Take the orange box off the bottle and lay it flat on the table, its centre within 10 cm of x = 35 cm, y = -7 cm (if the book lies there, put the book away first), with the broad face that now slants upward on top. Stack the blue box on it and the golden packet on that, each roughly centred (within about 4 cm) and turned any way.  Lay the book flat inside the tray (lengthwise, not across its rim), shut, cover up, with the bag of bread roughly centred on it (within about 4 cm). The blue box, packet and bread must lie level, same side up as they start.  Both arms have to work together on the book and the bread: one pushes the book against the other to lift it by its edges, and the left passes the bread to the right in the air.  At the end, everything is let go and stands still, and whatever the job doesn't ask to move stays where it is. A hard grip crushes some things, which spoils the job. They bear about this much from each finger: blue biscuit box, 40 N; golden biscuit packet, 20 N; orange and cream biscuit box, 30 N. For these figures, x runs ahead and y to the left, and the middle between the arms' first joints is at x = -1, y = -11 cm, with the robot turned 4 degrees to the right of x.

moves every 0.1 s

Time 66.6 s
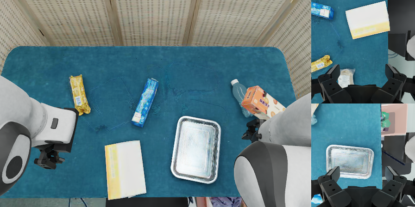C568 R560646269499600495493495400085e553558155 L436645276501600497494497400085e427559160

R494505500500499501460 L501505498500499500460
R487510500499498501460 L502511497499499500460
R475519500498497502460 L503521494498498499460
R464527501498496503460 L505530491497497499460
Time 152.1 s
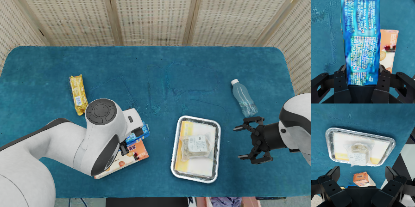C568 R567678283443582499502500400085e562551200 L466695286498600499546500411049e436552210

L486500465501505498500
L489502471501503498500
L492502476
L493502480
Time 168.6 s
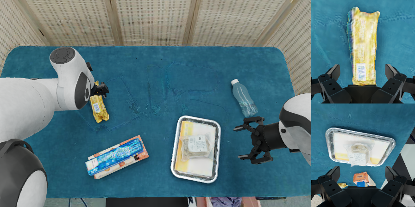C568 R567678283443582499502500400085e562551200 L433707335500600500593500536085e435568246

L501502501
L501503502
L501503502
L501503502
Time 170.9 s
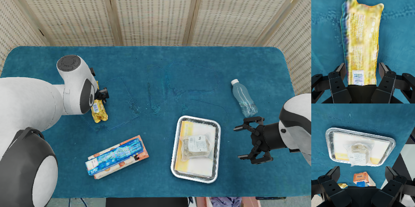C568 R567678283443582499502500400085e562551200 L433716334499600500593501536062e436573252

L499507509
L499507509
L499505509
L499504509
L500496507
L501489505
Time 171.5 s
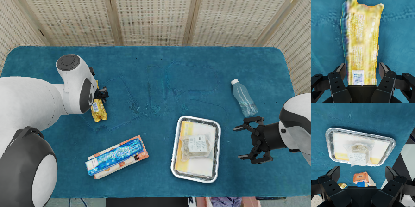C568 R567678283443582499502500400085e562551200 L432716335499600501593501536062e436573252

L503473500
L505458494
L507444485498502498500
L509435477498503499500
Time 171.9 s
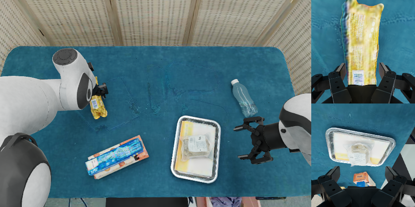C568 R567678283443582499502500400085e562551200 L434708336500600501593500536062e435569247

L510440468498508500500
L510448462499513500500
L510461458498520500500
L510470456498525500500
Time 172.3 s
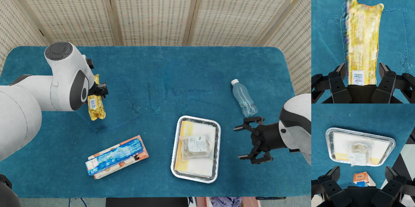C568 R567678283443582499502500400085e562551200 L437693329500600501597499524062e434560235

L510476456498528500500
L511477457498529500500
L512476458499529500500
L512475458499529500500
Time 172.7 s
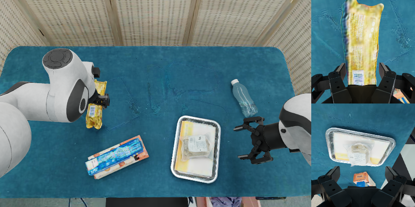C568 R567678283443582499502500400085e562551200 L441688320500600501600500497062e433556225

L512475458499529500500
L512476458499530501500
L512481457499530501500
L513485456499530500500
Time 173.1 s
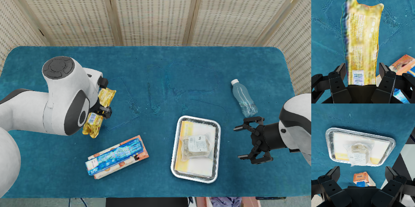C568 R567678283443582499502500400085e562551200 L445684310500600501595500469062e432553215

L513490455499530500500
L513493455499530500500
L513494455499529500500
L513495456499529500500
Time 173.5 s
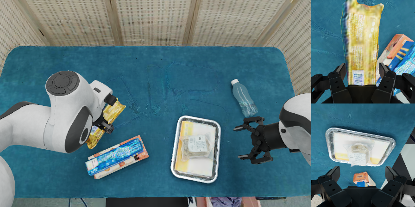C568 R567678283443582499502500400085e562551200 L449683299500600500582500443062e431551206

L513495457500530500500
L513495458500530500500
L514495458501530500500
L514495458501529499500
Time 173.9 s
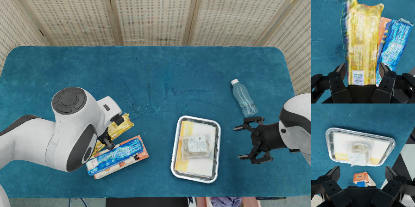C568 R567678283443582499502500400085e562551200 L454684288499600499563499422062e429551198

L513498461501526499500
L511500465501522499500
L507501474501516499500
L506504481501511499500
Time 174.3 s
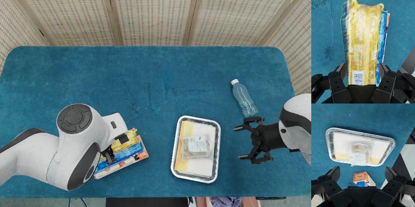C568 R567678283443582499502500400085e562551200 L457685279499600498547499412062e427551192

L504505486502507499500
L504506488501505499500
L504506489501504499500
L504505491501504499500
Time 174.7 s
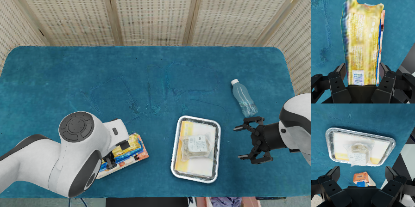C568 R567678283443582499502500400085e562551200 L458687276499600499545500410062e427551192

L504505492501503499500
L504505492500503499500
L504506492
L504505493
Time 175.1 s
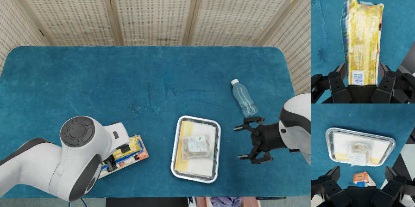C568 R567678283443582499502500400085e562551200 L458689274499600500544500410062e427551192

L504504495
L504503496
L504502497
L504502498
L504502498
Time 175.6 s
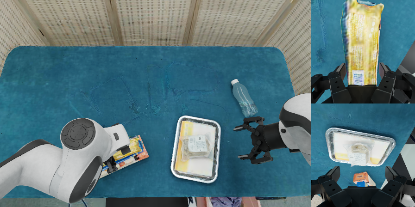C568 R567678283443582499502500400085e562551200 L458689274499600500543500410062e427551192

L503501498
L502501498
L502501499
L502501499
L502501499
L502501499
L502501499
L502501499
L502501499
